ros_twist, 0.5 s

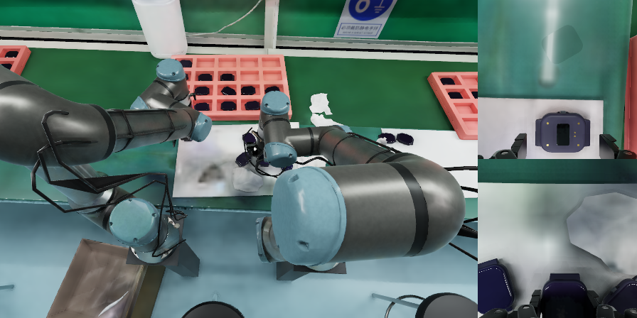R 291 -88 38, 0 1 -100, -3 100 1, 47. L 396 201 39, 0 -1 -100, 100 6 0, 74. Camera -185 -14 930, 47 2 -88, 4 -100 0

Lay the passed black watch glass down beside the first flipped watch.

right_twist: {linear: {x: 0.062, y: 0.046, z: 0.071}, angular: {x: 0.68, y: 0.22, z: 0.18}}
right_gripper: {position: 0.007}
left_twist: {linear: {x: 0.005, y: -0.050, z: 0.075}, angular: {x: -0.56, y: -0.20, z: 0.19}}
left_gripper: {position: 0.074}
